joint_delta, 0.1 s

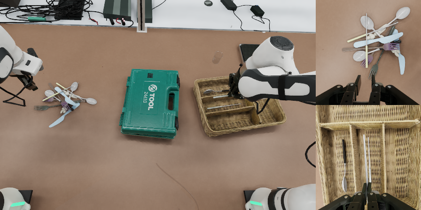R joints 1 -3 14 -146 2 147 94, 451 -374 139, 1 2 -100, -98 -21 -2, 5. L joints 11 -3 -19 -149 -2 148 50, 459 494 147, -1 -1 -100, -80 -60 2, 26. Camera -2 2 903, 45 -5 -89, 0 -100 6

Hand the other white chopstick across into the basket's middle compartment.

R497510498510485491523495 L504507504499522511505499
